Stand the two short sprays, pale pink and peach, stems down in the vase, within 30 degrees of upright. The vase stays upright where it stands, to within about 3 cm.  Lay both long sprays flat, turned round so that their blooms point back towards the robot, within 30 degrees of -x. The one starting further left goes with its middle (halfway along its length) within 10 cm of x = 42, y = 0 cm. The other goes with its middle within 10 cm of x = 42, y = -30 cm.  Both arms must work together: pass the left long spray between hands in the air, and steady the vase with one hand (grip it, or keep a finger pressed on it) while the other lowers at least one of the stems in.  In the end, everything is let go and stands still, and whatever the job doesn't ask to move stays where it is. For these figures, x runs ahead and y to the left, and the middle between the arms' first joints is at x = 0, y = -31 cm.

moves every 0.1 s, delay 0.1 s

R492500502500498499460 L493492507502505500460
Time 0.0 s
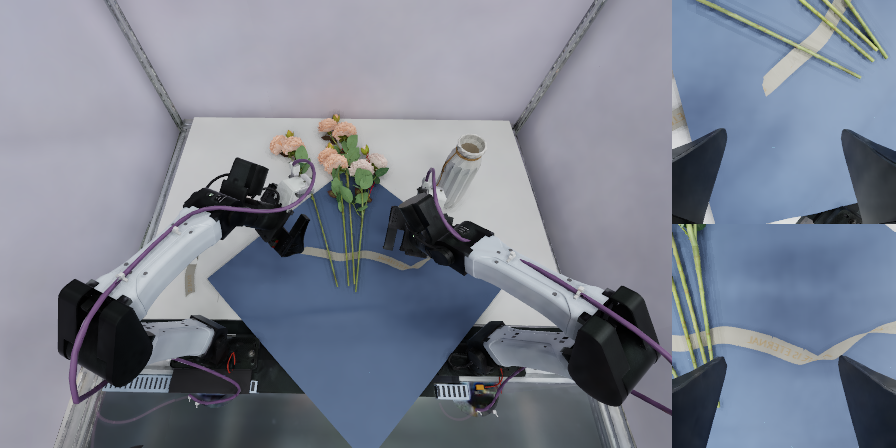C561 R538689346493580560597518487092 L472682346561575526559480421092

R484501503501496498460 L485484515504509499460
R476500506501494497460 L478475523505514498469
R469495510503492497487 L477466528507519496500
R467488516506492498491 L480464525508523496500
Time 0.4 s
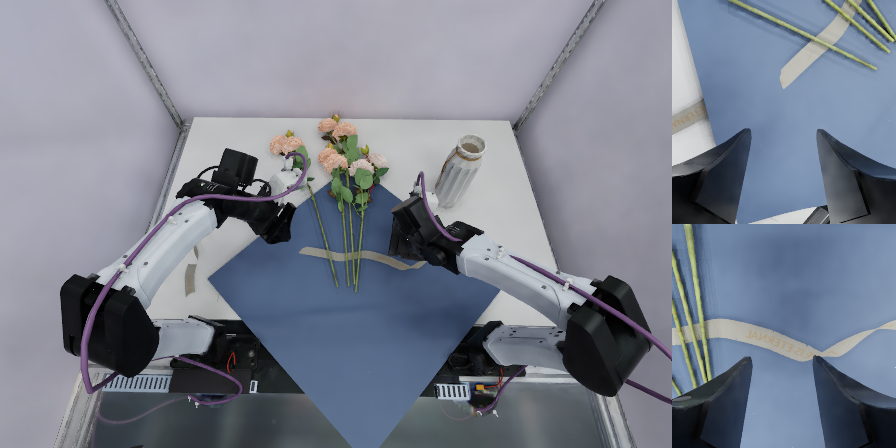C561 R535693344494583556599514491046 L466680351560576526556483419051

R466485519508493498500 L481465520508525495500
R467485519509493498500 L482466516507526495500
R466485520509492497500 L482467515506526495500
R466485521509492498500 L482467515506526494500
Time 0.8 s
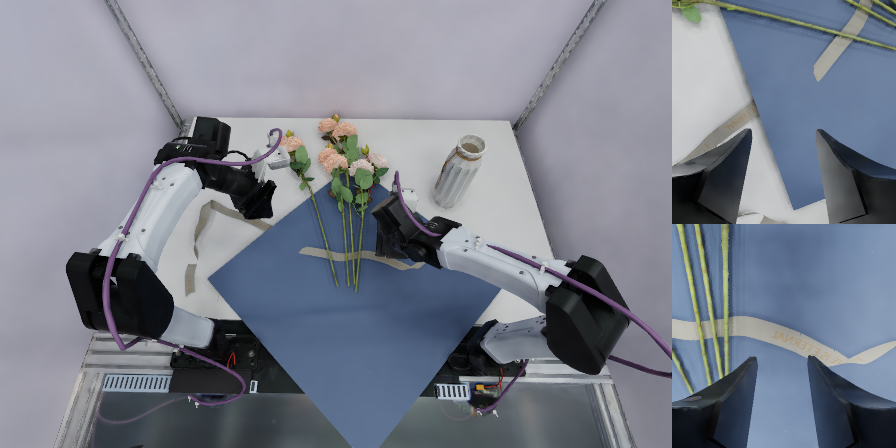C561 R526694345492583555599511499041 L458671361564574520541489409051

R465485521509492498500 L482467514505525494500
R465485520509492498500 L481467512505524493500
R460486521509491497500 L490475502503519493500
R456487522509490497500 L499484492501513493500
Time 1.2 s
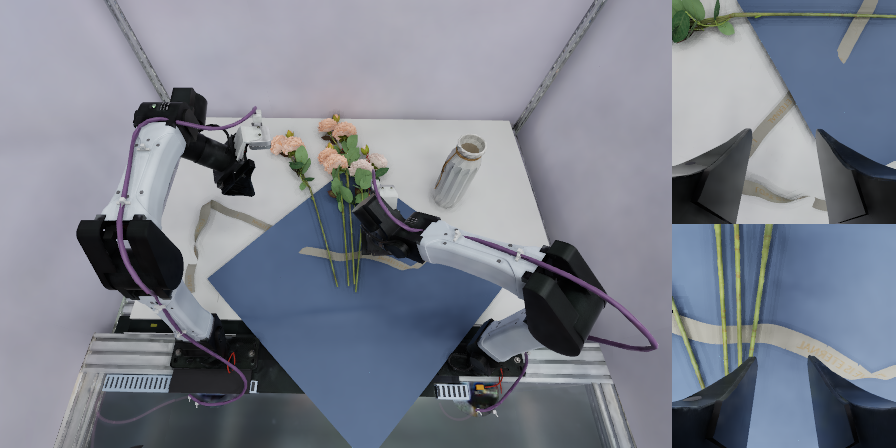C561 R518694347490583556599507508041 L449662371568572512522496403051

R452489522509490497500 L507490485498509494500
R452491521509490497500 L509490488498505494500
R465489518508493498500 L508490493499503494500
R468491518508494499500 L508490496500502494500
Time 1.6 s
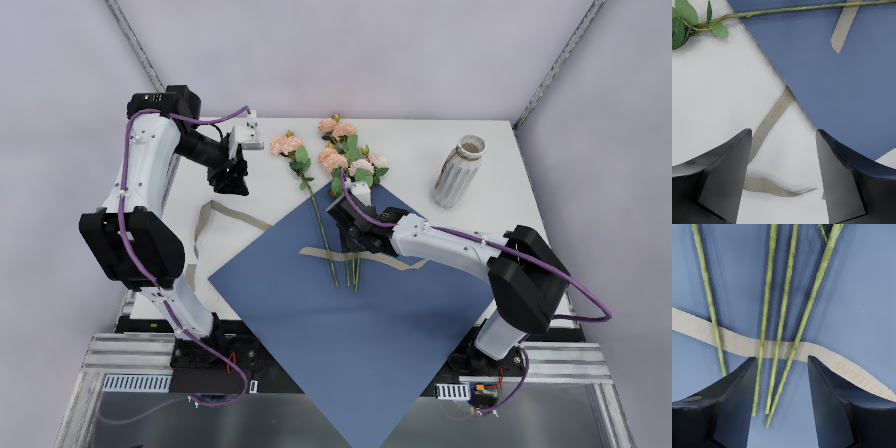C561 R505696350488582556598502518041 L448662369569572507515495401051

R471491517508496500500 L508490497500502494500
R469493517508496500500 L508490498500502494500
R474492514507497501500 L508490498500501494500
R478492513507498501500 L508490498500501494500
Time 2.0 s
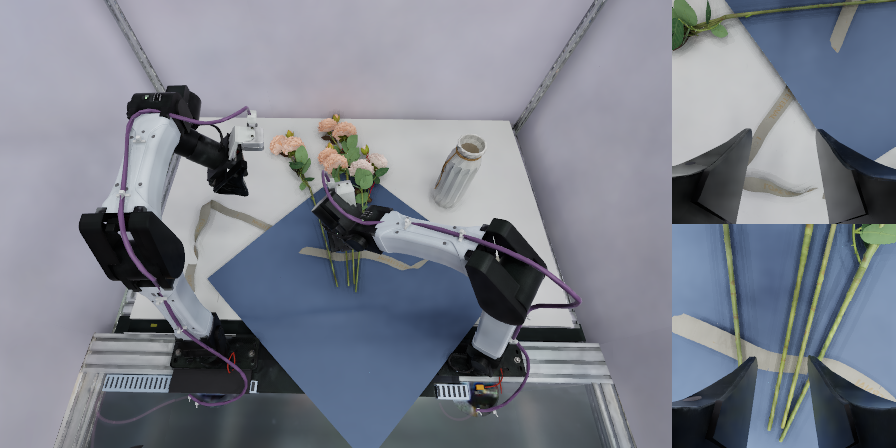C561 R499698352487582556597499523041 L448661369569572506514495401051

R480491514507499502500 L508491498500501493500
R479492515507500502500 L508491498500501494500
R480493514507500502500 L508491498500501494500
R481493513507500503500 L508491498500501494500
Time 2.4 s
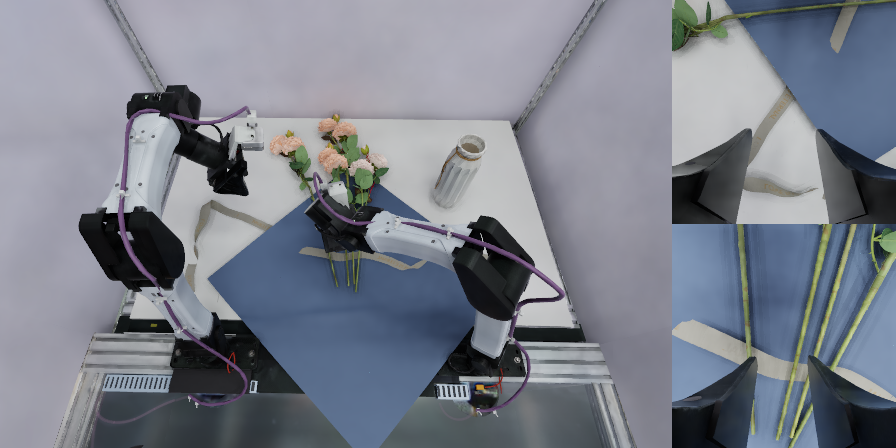C561 R496700353488582556597498524041 L448661369569572506514495401051

R481491513507500503500 L508491497500501494500
R481491513507500504500 L508491497500501494500
R480490513507500503500 L508491497500501494500
R483489512506501503500 L508491497500501494500
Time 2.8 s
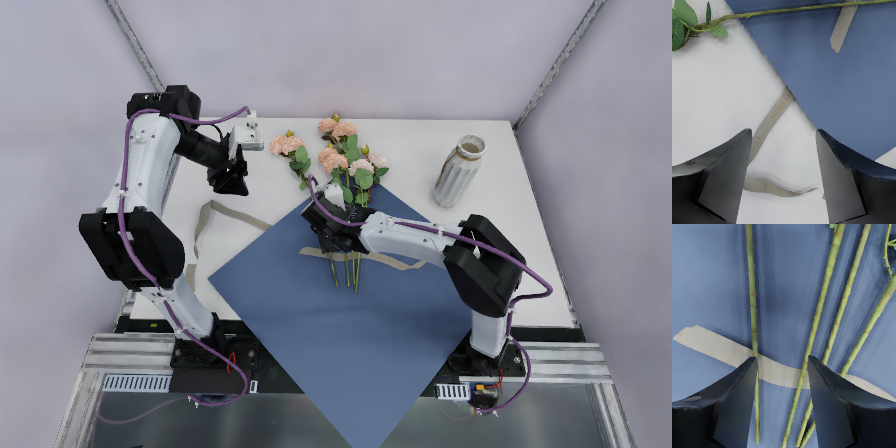C561 R494702353487582556597498525041 L448661369569572506514495401051

R485487512506501503500 L508491497500501494500
R488486511506501503500 L507492497500501494500
R490487510506501503500 L505493498500501496500
R490487510506501503500 L503494499
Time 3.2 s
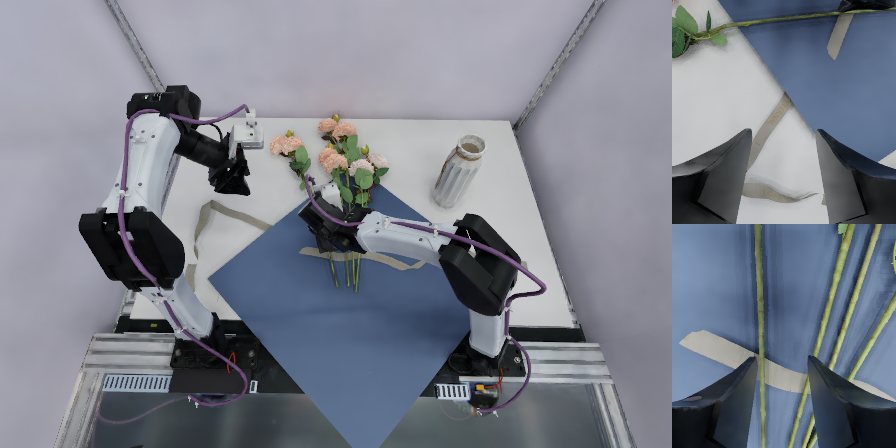C561 R492702354487582556597498525041 L449660368572569506513494401051

R490487510506501503500 L501495500
R490487510506501503500 L501496500
R490488509506501503500 L501498500
R491488509505501503500
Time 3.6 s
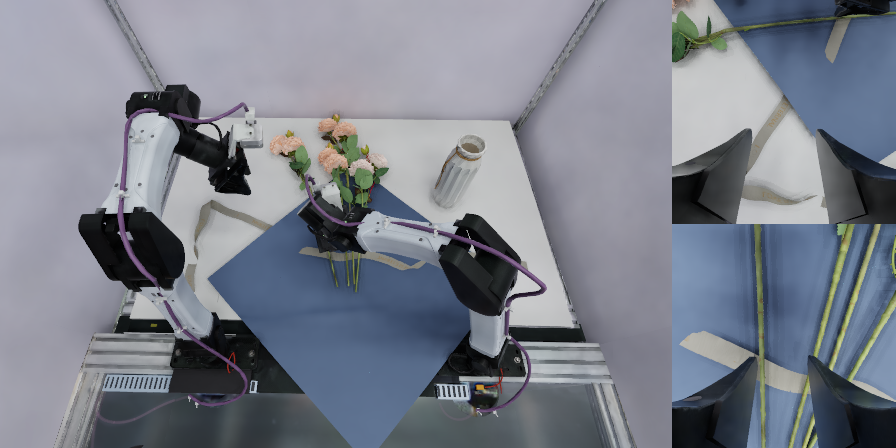C561 R492701354487581557597498525041 L450659368572569506513494401051

R492491507504500502500
R495494505503500501500
R496495504
R496496504
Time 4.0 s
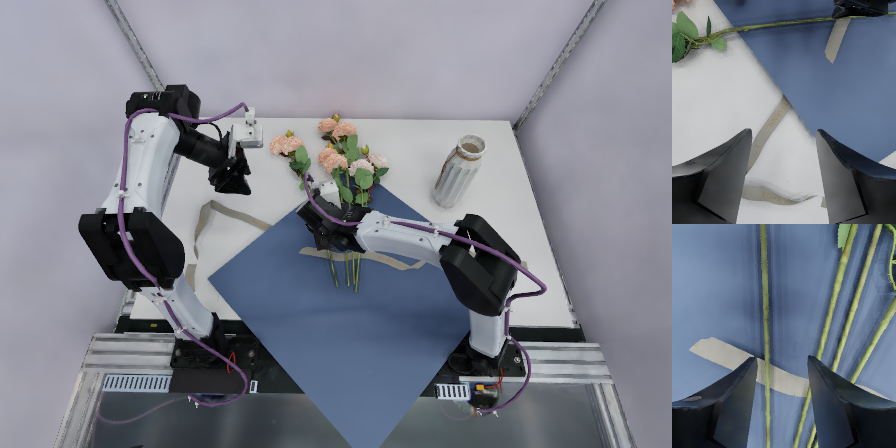C561 R491700355486579559597499524041 L450659368573569506513494401051

R496496503
R496496503
R496496503
R496496503
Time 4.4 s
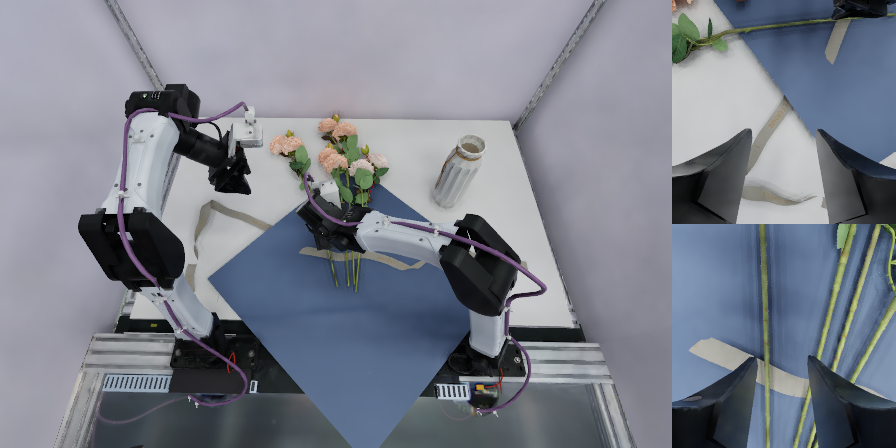C561 R491700355486579559597498524041 L450659368573568506513495401051

R496496503
R496496503
R496496503
R496496503
R497497502
R498499501
R500500501
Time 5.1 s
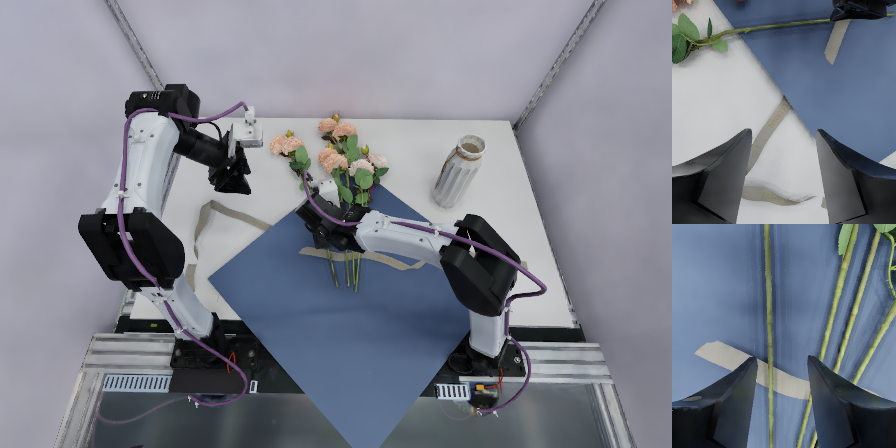C561 R490699356486578561597499524041 L450659368573568506513495401051

hold
R498502501
R496503501
R494505501
R493506501
R494505501
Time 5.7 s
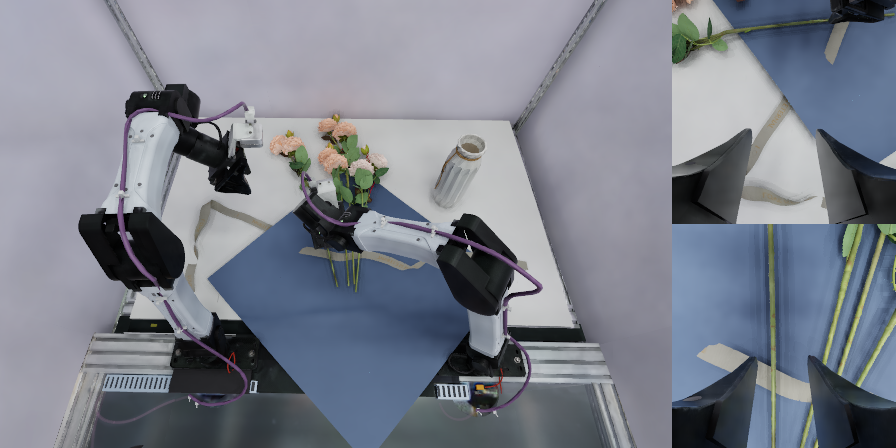C561 R489700356486578561597499525041 L450659368573568506513494401051

R494506501
R494506501
R495506501
R496507501
